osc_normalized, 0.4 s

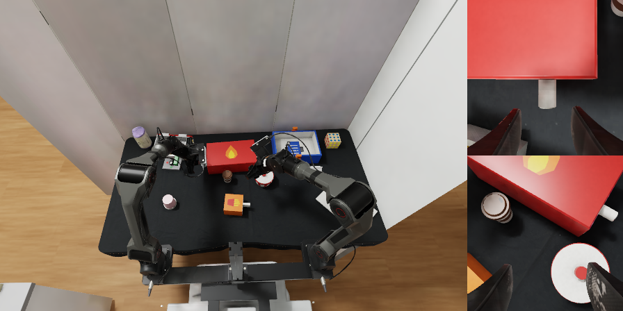R 321 -91 165, 41 29 -87, 59 -81 1, 55. L 422 161 87, 26 -36 -89, -96 -6 -26, 38. Camera -199 -4 1042, 55 1 -83, -3 -100 -3

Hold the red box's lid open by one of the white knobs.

[0.000, 0.000, 0.000, 0.000, 0.000, 0.000, -0.12, 0.037, -0.051, -0.128, 0.000, 0.000, 0.000, 0.23]
